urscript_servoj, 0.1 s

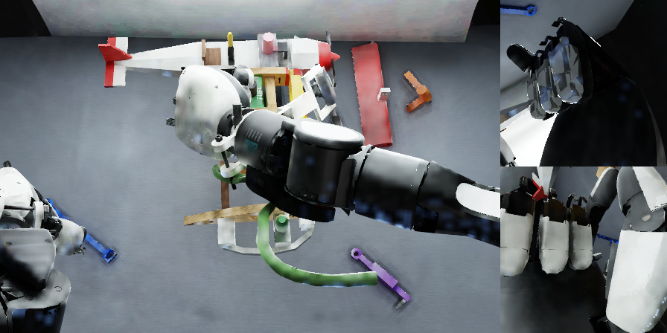R joints -14 -94 76 -53 -24 -60, 519 52 147, 14 -14 -98, -54 -84 4, 1, tips 38 85 66, 40 59 70, 25 72 4, 40 72 -9, 54 69 -26. L joints 43 -52 45 -104 -71 104, 409 295 74, 49 -51 -71, 67 74 -6, 25, tips 30 -94 69, 31 -45 69, 17 -69 6, 31 -69 -8, 46 -70 -20. Camera 169 52 745, 44 0 -90, 0 -100 0
servoj([-0.2507, -1.6355, 1.3317, -0.9221, -0.4229, -1.0518]) # right
rq_move(252) # right
set_thumb([0.038, 0.085, 0.066]) # right
set_index([0.040, 0.059, 0.070]) # right
set_middle([0.025, 0.072, 0.004]) # right
set_ring([0.040, 0.072, -0.009]) # right
set_little([0.054, 0.069, -0.026]) # right
servoj([0.7444, -0.9024, 0.7926, -1.8208, -1.2396, 1.8132]) # left
rq_move(189) # left
set_thumb([0.030, -0.094, 0.069]) # left
set_index([0.031, -0.045, 0.069]) # left
set_middle([0.017, -0.069, 0.006]) # left
set_ring([0.031, -0.069, -0.008]) # left
set_little([0.046, -0.070, -0.020]) # left

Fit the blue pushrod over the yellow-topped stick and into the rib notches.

rq_move(245) # right
set_index([0.040, 0.060, 0.070]) # right
servoj([0.7581, -0.9903, 0.8395, -1.8212, -1.3489, 1.7730]) # left
rq_move(172) # left
set_index([0.031, -0.046, 0.069]) # left
